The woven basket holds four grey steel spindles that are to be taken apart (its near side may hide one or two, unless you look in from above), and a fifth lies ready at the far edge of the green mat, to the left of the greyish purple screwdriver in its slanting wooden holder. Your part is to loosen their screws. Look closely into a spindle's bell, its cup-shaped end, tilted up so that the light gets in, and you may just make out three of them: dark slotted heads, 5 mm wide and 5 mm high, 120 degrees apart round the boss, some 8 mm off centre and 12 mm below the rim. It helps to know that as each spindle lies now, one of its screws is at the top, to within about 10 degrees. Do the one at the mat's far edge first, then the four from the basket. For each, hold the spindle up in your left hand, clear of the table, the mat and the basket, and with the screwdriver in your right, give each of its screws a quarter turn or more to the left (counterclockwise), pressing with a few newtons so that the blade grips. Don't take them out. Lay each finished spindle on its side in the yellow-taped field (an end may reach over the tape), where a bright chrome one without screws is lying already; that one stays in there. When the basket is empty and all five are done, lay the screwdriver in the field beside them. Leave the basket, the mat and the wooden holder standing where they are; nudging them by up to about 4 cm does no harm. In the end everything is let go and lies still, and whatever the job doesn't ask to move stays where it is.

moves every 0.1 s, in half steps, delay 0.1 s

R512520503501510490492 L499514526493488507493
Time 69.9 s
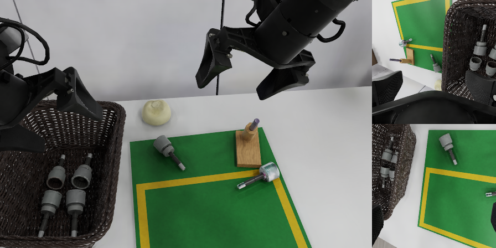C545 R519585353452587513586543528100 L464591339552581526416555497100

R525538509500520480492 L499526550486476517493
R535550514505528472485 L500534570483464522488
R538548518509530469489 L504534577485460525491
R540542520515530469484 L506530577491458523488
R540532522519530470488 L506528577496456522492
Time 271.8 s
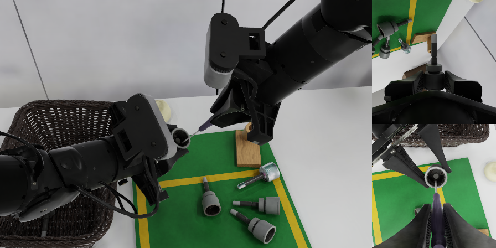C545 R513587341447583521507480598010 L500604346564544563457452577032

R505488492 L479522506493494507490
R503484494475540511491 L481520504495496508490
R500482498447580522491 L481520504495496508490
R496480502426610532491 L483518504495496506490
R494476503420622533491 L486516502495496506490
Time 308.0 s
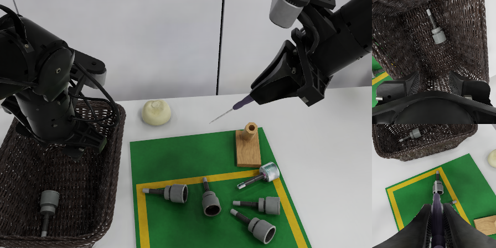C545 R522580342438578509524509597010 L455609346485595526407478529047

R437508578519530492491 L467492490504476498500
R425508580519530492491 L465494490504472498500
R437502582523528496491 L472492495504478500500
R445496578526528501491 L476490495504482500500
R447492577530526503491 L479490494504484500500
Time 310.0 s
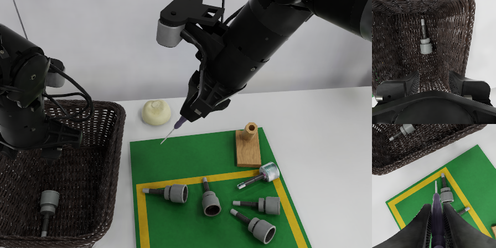C545 R503587344453587511537508592010 L445609343479595524403478501047

R479476560527512513491
R480478550523510513491
R485478543521508512491
R488482535517508510491
R491486525513506507491
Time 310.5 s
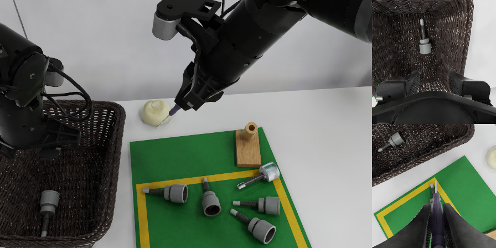C545 R501585350450584521541501591010 L445609343478595524403477501047

R494490517508504505491
R497494508
hold
hold
hold
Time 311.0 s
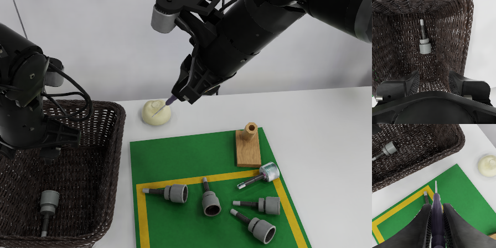C545 R500585351449583524542500591010 L445609343478595524403477501047

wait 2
L498508502500486496500
L496518504501470492500
L496546504496470496500
L498578502488478499500
L500594500482488502500
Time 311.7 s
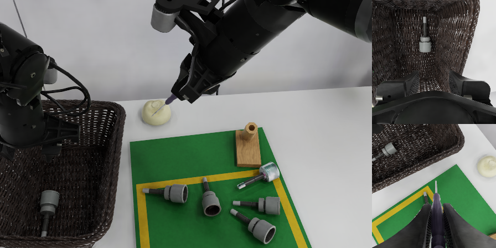C545 R500584351449583524542500591010 L444613343477595521403479488047

L500600498479494504500
L500592498481496504500
L502582498486498502500
L504566500490498501500
L504556502492500501500
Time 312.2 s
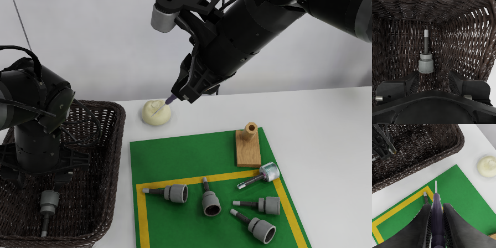C545 R500584351449583524542500591010 L443630342472596507404473488047

L504548502
L504542502
L504538502496500500500
L502536500
L502534500
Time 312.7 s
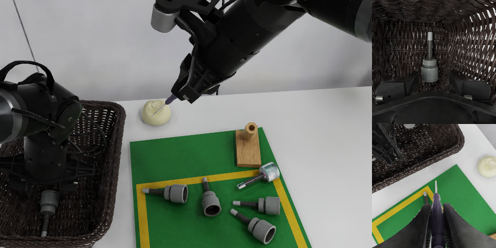C545 R500584351449583524542500591010 L443635342472596505405473489047

L502530500
L502530502498500500500
L502528502
L502524500
L502516502
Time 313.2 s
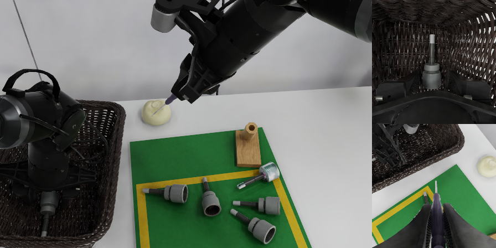C545 R500584351449583524542500591010 L443639342472596503405472489047

L502512502
L502512502
L502512502
L502510502
L502508500
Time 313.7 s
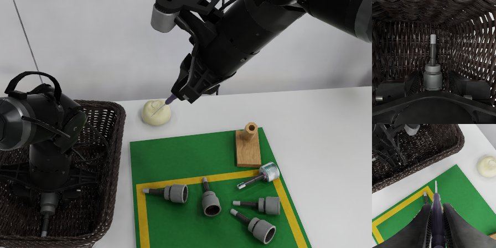C545 R500584351449583524542500591010 L443640342472596504405472489047

hold
hold
hold
hold
L500500500498500500460
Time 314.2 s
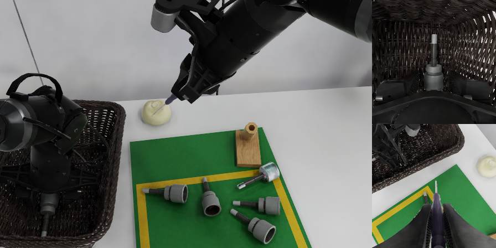C545 R500584351449583524542500591010 L443640342472596504405472489047

L500500500498500500460
L500500500498500500468
L500500500500500500471
L500500498498500500471
L500500498498500500471
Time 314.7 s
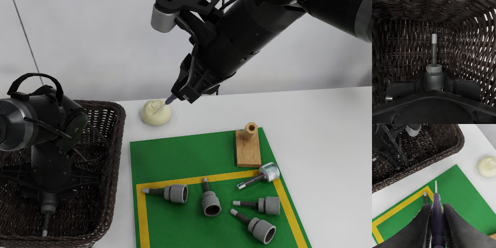C545 R500584351449583524542500591010 L443640343472596504404473489030

R506498499491512505491 L500474498502500498490
R511494495483524510491 L500450498506500499490
R515492494479532512491 L500424498510500497490
R517490490477532512491 L500404498515500496490
R517490488479528512491 L500406498515500494490
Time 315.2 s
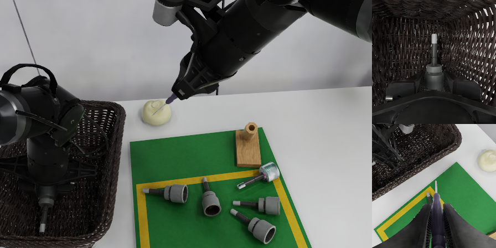C545 R501584351449582524553508584010 L444632344473596509404474488030

R517490488479526512491 L502406498517502494490
R517492488481526512491 L504408496517504492490
R518492486479526512491 L506404497519504492490
R513494487485518508491 L505430494513504493490
R513492487481524510491 L516440504515514494490
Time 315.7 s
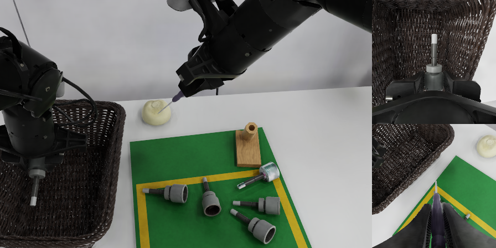C545 R504582350448582524567522571010 L445614345478595523403481489030

R518490486477530512491 L529444513519528492490
R520490484470536515491 L542446523523538490490
R522488482470538517491 L551448534527544491490
R522488482470538517491 L556454536527544491490
R522488482470538517491 L558456537527546493490
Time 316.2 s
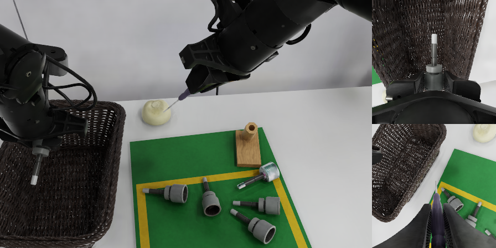C545 R507580348447581523579538548010 L451606350490592538402484511030

R520488480468538517491 L559458535529544495490
R520490480468538517491 L559458535533544496490
R520490480468538517491 L559462535534542498490
R520490480468538517491 L556464536536542500490
R520490480468538515491 L557468534536542500490
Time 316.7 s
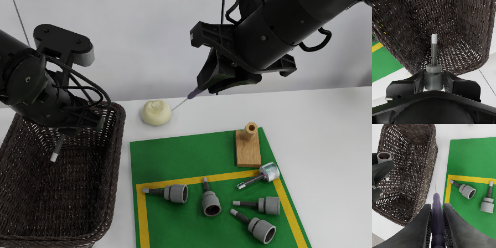C545 R510578346445580523583552520010 L460603356503585553408482534030

R518490480468538515491 L557470532538542502490
R518490480468538517491 L559474527540542502490
R518490480468538517491 L562476523540540502490
R519490478468538517491 L565480515540542500490
R519490478468538517491 L567482509538542500490
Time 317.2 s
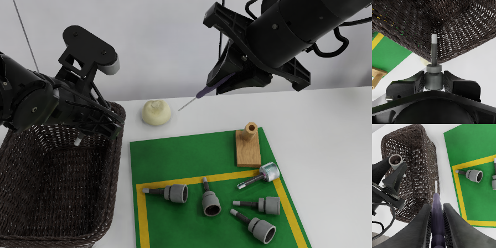C545 R513576344443579522579560487010 L470602362518571568420470552030

R519492478468538517491 L570488500536544498490
R519492478468538517491 L573494492536544498490
R517492478468538515491 L577500480533546496490
R517492478468536515491 L580504471531546493490
R517492478466536516491 L583506457527546491490
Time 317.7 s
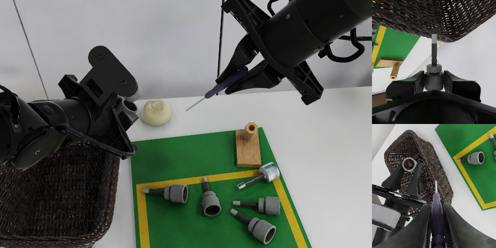C545 R516573341442578523563561453010 L483604359541555573440457567030

R516492480468534517491 L580504448526544487490
R512496481477526512491 L561498460519532488490
R510498483479520510491 L551496461515528490490
R508498485481518508491 L542494462511526489490
R508500485483516506491 L540494462509524489490
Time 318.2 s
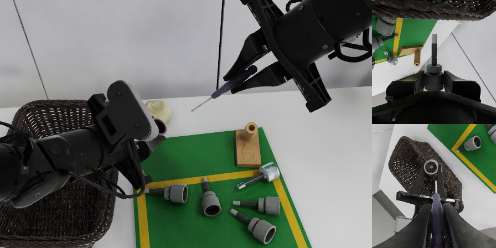C545 R517572339441577522551557435010 L492606352557546568451453573030

R508500485485514506491 L538496464507522489490
R508500485487512505491 L532496469507516491490
R507502487490508503491 L525494477505512490490
R503508488488508501491 L518492486505508492490
R499514490488508497491 L513490491503504494490
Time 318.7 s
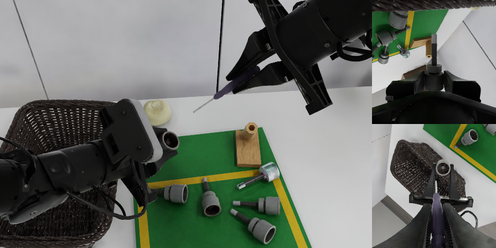C545 R518572338441577522544554428010 L497607347565543563457452576030

R497518490487510494491 L511490493503504494490
R495520491485510492491 L511490493502504496490
R494522495485510492491 L509490493502504496490
R496518498489506495491 L509492495
R498514496494502495491 L506492497
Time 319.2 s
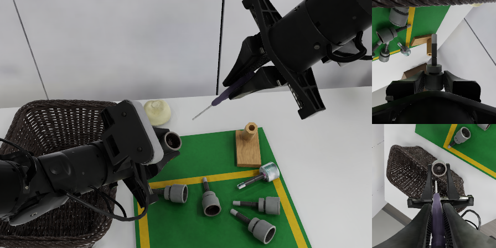C545 R516574338444581520539547421010 L497607347566541563457452577030

R500508496 L504494498
R502506496 L500496500
R502506498
R502506498
R502506498
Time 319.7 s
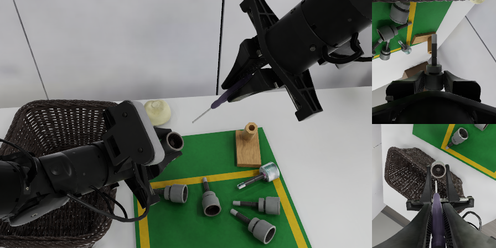C545 R516574337445581520539546421010 L498606346567541562458452577030

R502504498
hold
hold
hold
hold
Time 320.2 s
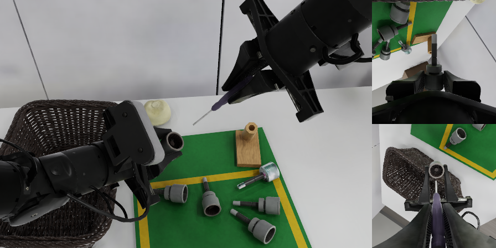C545 R516575337445581519540545420010 L498606346567541562458452577030

R490520503500502502491
R481534506500506502491
R477540510500506502491
R477536512502506502491
R479530512
R481524510
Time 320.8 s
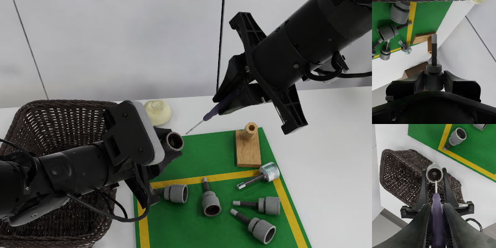C545 R513581338446582520539545420010 L498606346567541562458452577030

R487518507
R489516507
R489516509
R489516509
R491516509
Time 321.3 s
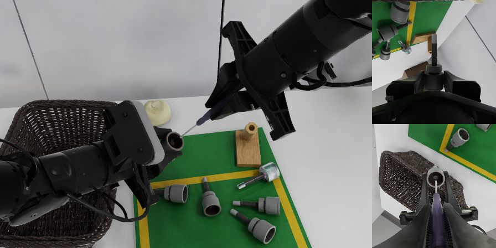C545 R511584339446582520538545419010 L498606346567541562458452577030

R493514511
R495510508
R495506506
R496502504
R496502504
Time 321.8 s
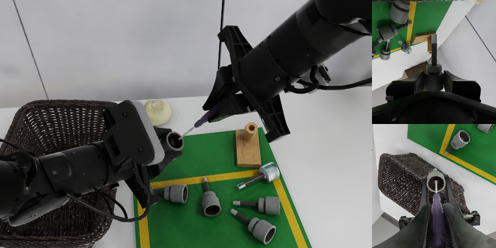C545 R511585340446582520538545419010 L498606346567541562458452577030

R496502504
R496502504
R496502502
hold
hold
hold
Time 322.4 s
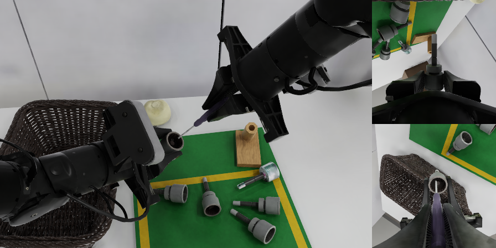C545 R511586341446581521537546420010 L498606346567541562458452577030

hold
R496500500
R494500501
R494504503
R493504505
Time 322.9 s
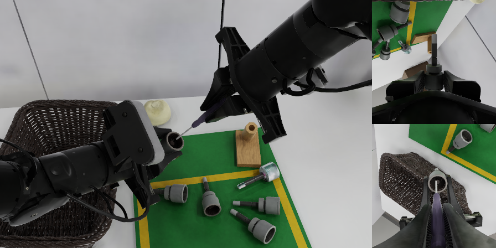C545 R510586340446581521538546420010 L498606346567541562458452577030

R495504508
R495504506
R495502506
R496502504
hold
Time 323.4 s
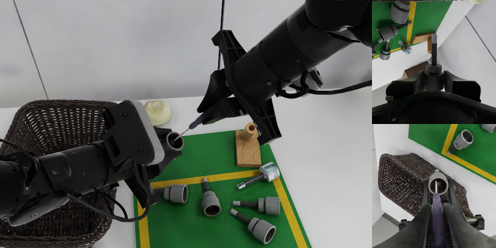C545 R509588341446581521538546419010 L498606346567541562458452577030

hold
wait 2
R498502502
R498502504
R498502504
hold
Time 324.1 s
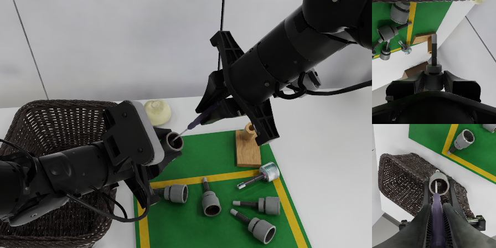C545 R509588341446581521538546419010 L498606346567541562457452577030

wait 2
R498502504
R498504504498500500491
R495508506
R493510505 L504498500
R493510505498498498491 L506496499
R493510505 L506494499
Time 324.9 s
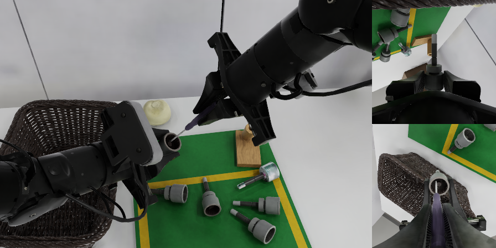C545 R508589342445581520537545419010 L497607347565542563457452577030

R495508506 L508492499
R498506504 L510492497
R500506502 L510492497
R500506502 L510492497
R500506502 L510492497
R500506502 L510492497
R500504502 L508492497
L508492497
L508492497
R500504500525460489491 L508492497
R500504500553420478491 L506494497
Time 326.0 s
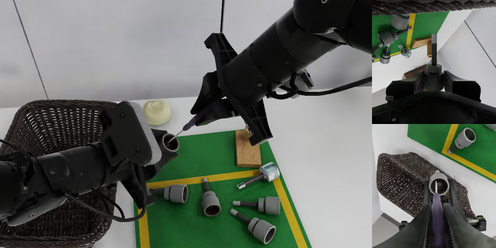C545 R507589342446582519542546422010 L496608347565543563457452577030

R500504500574388470491 L506494499
R500506498582378467491 L506494499
R500506498584376467491 L504494498
R500506498584376467491 L504494498
R500508500582376467491 L504494498
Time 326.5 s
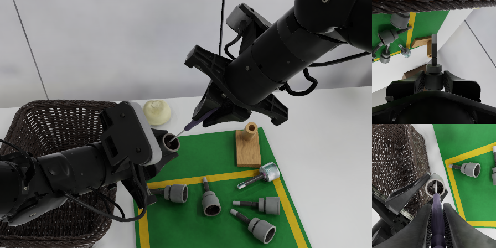C545 R508589343447582519584553508010 L497608347565543563457453577030

R500508500582376467491 L504494498
R500508500582376467491 L504496498
R500508500582376467491 L504496498
R500508500582376467491 L504496498
R500508500584376467491 L504496498
